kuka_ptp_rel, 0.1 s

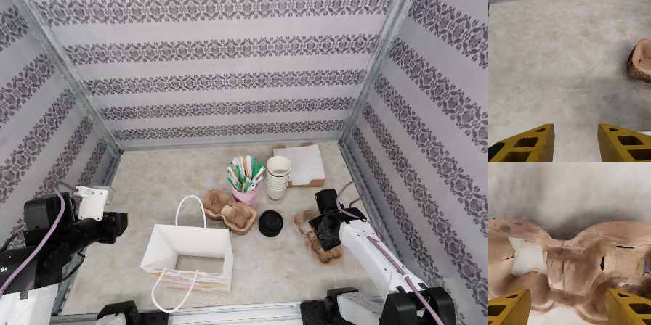R joints 5 69 42 -51 6 73, 224 -307 80, 23 -9 -97, -92 -35 -18, 51. L joints 5 49 71 -67 11 10, 222 296 297, 70 -10 -71, -14 -99 0, 30. Camera -65 -38 849, 63 -2 -77, -5 -100 -2

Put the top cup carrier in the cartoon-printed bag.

R: PTP_REL {A1 0.05, A2 0.54, A3 -0.25, A4 0.64, A5 0.00, A6 0.04}
R: GRIP(51.3)
L: GRIP(30.3)
